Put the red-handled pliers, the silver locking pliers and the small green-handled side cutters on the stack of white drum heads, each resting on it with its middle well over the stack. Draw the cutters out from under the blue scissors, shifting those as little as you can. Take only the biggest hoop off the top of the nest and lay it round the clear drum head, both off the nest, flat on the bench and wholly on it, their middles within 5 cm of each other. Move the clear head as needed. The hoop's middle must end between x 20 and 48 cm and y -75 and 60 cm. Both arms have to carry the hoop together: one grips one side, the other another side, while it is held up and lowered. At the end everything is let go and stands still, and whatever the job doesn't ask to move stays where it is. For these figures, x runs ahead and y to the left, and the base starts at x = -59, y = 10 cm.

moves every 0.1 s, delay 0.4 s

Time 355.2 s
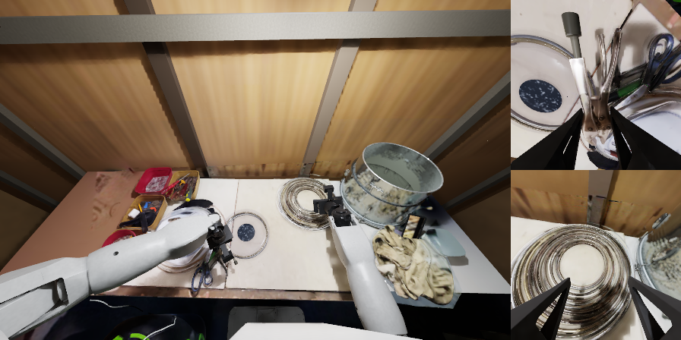C549 R589688362508562578599484503089e582655211 L460701311500600498417499445042e381607248 E500549

L470497511501487500490e492495488
L468497511501484499490e492494487
L475498509501488500490
L470500505500487501490
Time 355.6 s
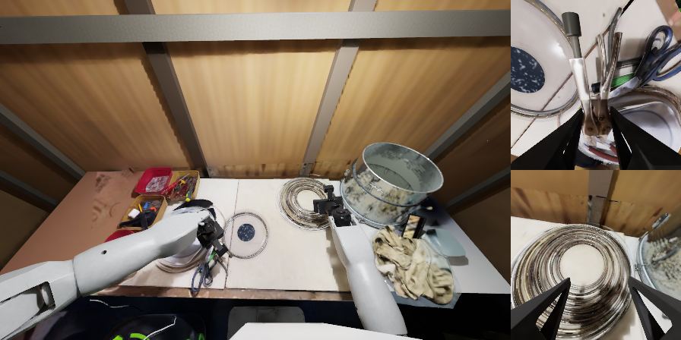C549 R589688362508562578599484503089e582655211 L448701314499600498428498431042e377604245 E500549

L468498508500484500490
L475496510501488500490
L470496512501487501490
L467497513501483500490
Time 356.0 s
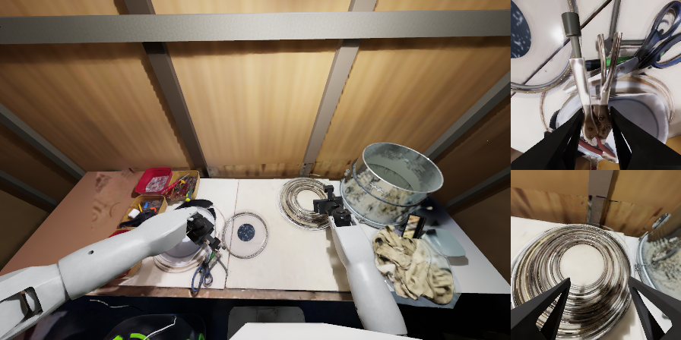C549 R589688362508562578599484503089e582655211 L438701316499600498442498419042e375602241 E500549

L474497510501487500490
L470496510501487501490
L467496511501484500490
L474497510501488500490
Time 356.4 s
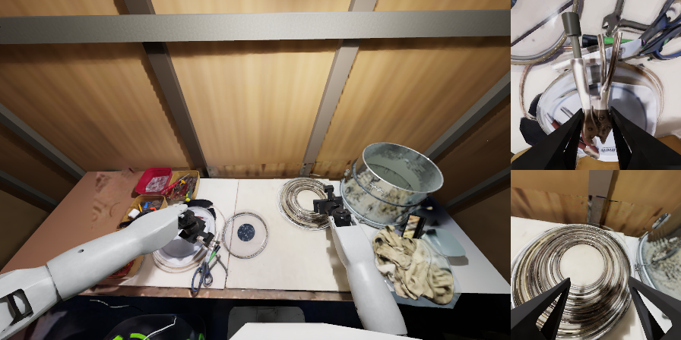C549 R589688362508562578599484503089e582655211 L429701320501600498460499408042e373600239 E500549

L473499510501490501490
L475501509501489500490
L477501510501489500490
L482504508501493501490
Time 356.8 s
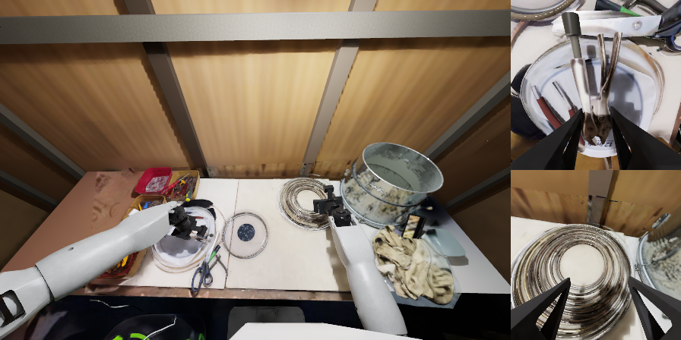C549 R589688362508562578599484503089e582655211 L418701323500600498477498403042e372599238 E500549

L488506507501497500490
L493507506
L496505506
L497503506501499499490
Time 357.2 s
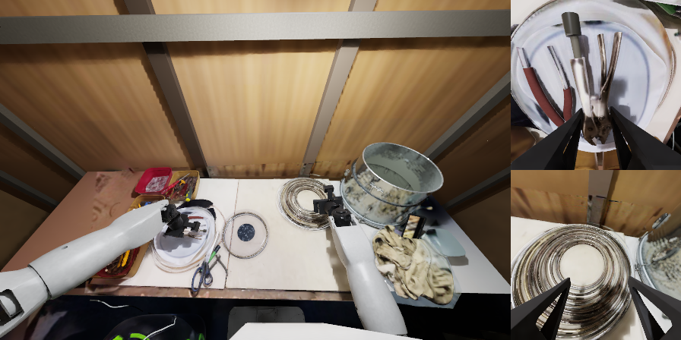C549 R589688362508562578599484503089e582655211 L409703325499600498490498401042e372599237 E500549

L497503505
L496503505501498500490
L496504506
L496503505
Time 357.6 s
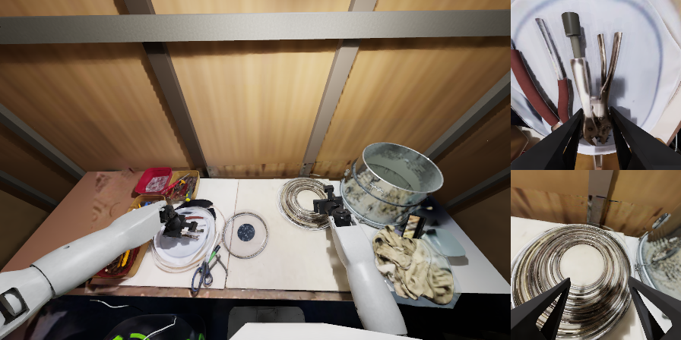C549 R589688362508562578599484503089e582655211 L406707325499600498491498400042e372600238 E500549

L497502504502499500514
L497500504502500500512
L497500504502500500511
L498499502
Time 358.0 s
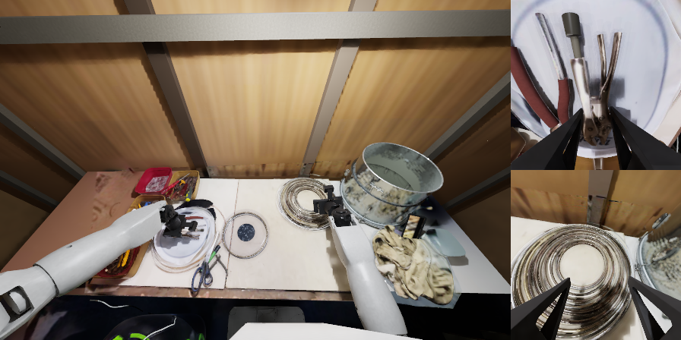C549 R589688362508562578599484503089e582655211 L406708326500600498492498400042e373601238 E500549

hold
hold
hold
hold
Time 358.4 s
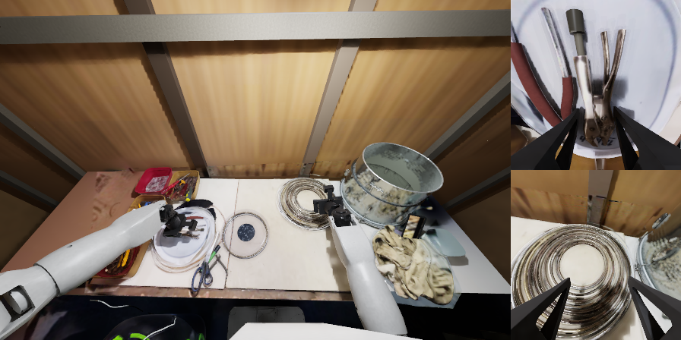C549 R589688362508562578599484503089e582655211 L406708327500600499493499400052e373600238 E500549

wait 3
L505483497500502500500
L510467493500503500500
L519472486500507500495
L523484484501510501495
L526494482500510501500
L532499478499510500495
L532501477499511500495
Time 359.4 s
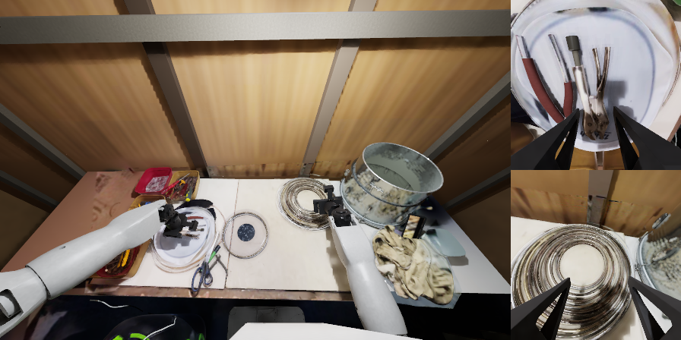C549 R589688362508562578599484503089e582655211 L410700325501600500487500401050e371598237 E500549

L532500477499511500500
L520500485499506500500
L520500486499507499494
L525500482499509500494
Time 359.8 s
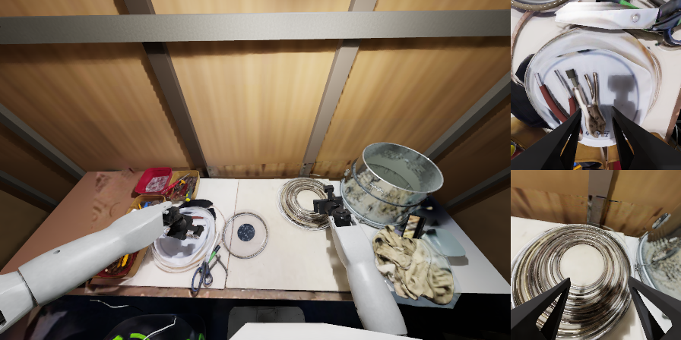C549 R589688362508562578599484503089e582655211 L421697319499600502473502404042e369596235 E500549

L533500477499511500500
L524501484499507499500
L523500486499507499495
L525500482500509500495
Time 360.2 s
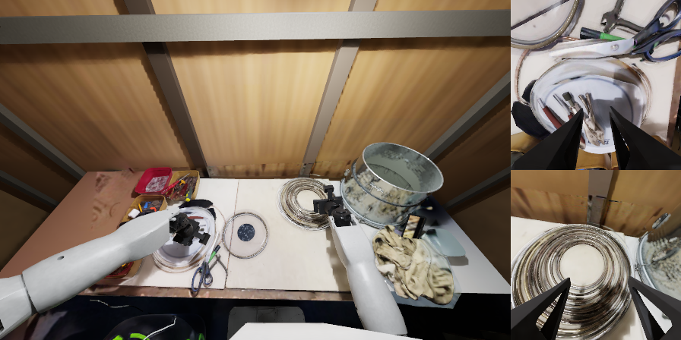C549 R589688362508562578599484503089e582655211 L429697314499600502462501408036e370596235 E500549

L532499478500512500500
L524500484499507500500
L523500486499507500495e506511499
L525500484499509500495
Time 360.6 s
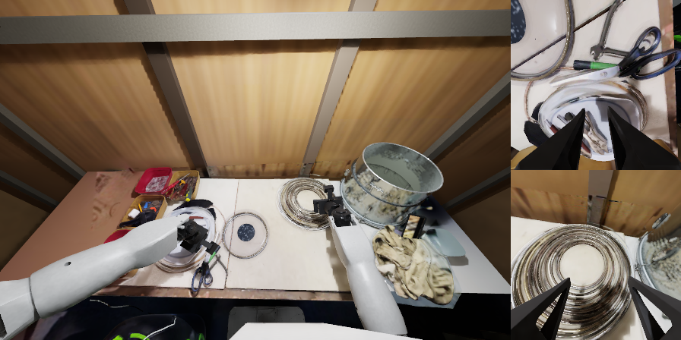C549 R589688362508562578599484503089e582655211 L439697308499600502451501413032e371598235 E500549

L528500480499509499500
L526501482499507499500
L517506488499505500500
L512509492500503500500
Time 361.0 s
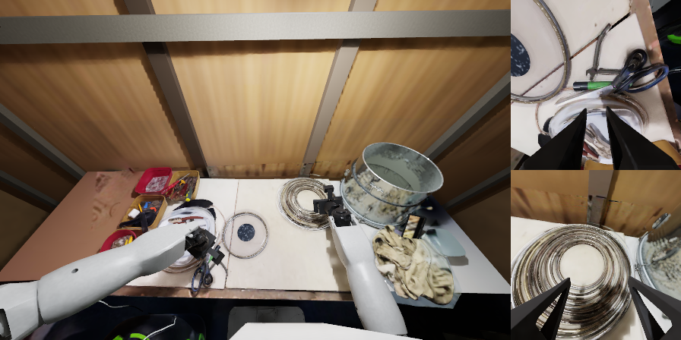C549 R589688362508562578599484503089e582655211 L448697302498600502441501419027e372601235 E500549

L510510493500502500500
L508509492
L507507494499502500500
L506506496
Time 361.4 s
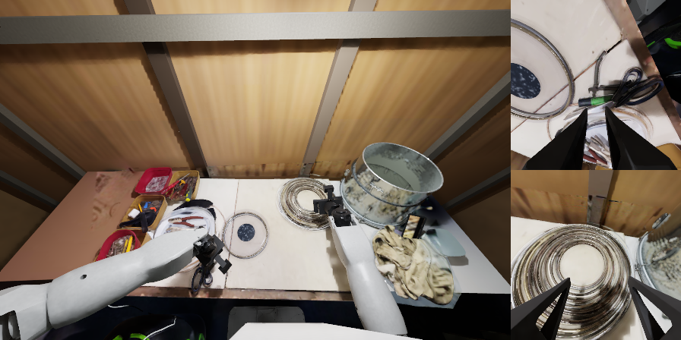C549 R589688362508562578599484503089e582655211 L456698297500600501435501424027e374604235 E500549

L506506496
L506506495500501500500
L506506495
L504504496
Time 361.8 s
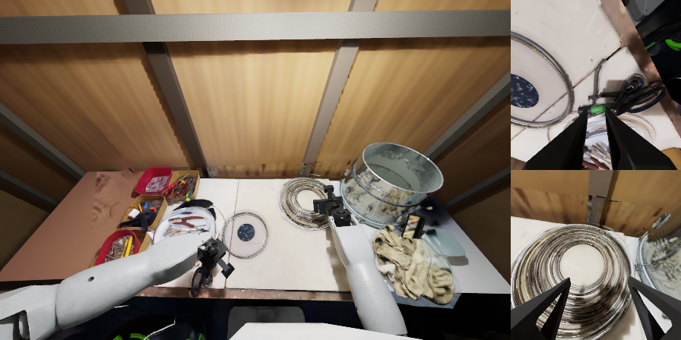C549 R589688362508562578599484503089e582655211 L458701295500600501433500425027e376607236 E500549

L502502498
hold
hold
hold
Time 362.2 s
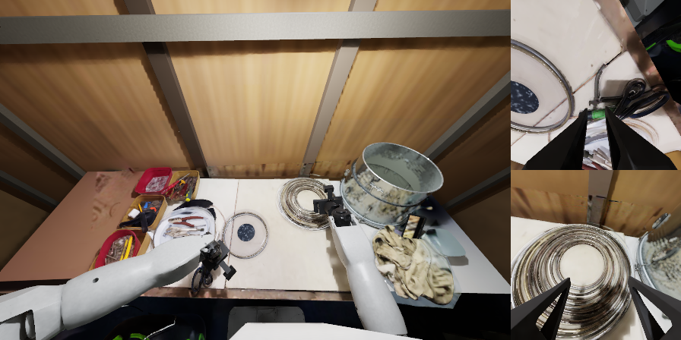C549 R589688362508562578599484503089e582655211 L460703293500600501432500426027e377608236 E500549

L501512498
L501520498
L501523496
L502518496
L501511499
L501508500
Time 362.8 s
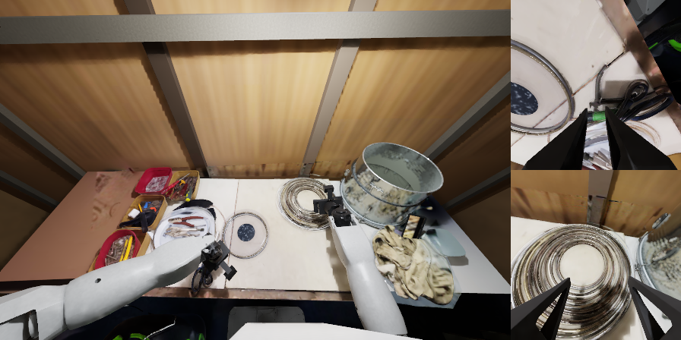C549 R589688362508562578599484503089e582655211 L460707293499600501433501426027e378609236 E500549

L500508500
L501508500
L501508499
L501508499
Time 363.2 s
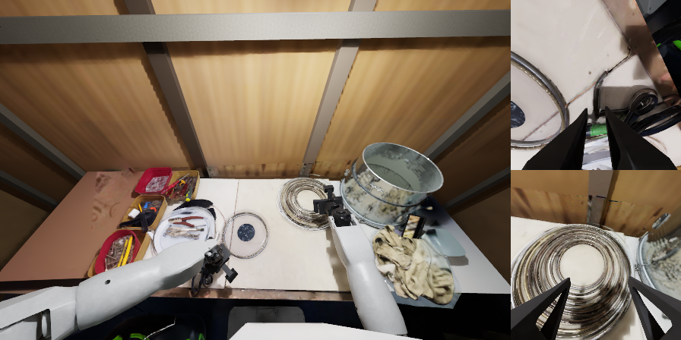C549 R589688362508562578599484503089e582655211 L460712293499600501433500426027e380612235 E500549

L500508499
L500506499
L501503499499501500473
L501500500500501500473
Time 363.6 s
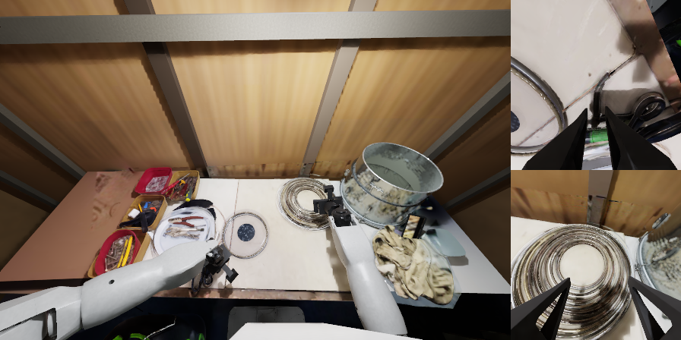C549 R589688362508562578599484503089e582655211 L460715293499600501433500426027e381613236 E500549

L500499500500500500488
L500500500500500500492
L499500500499500500492
L500499500500500500492
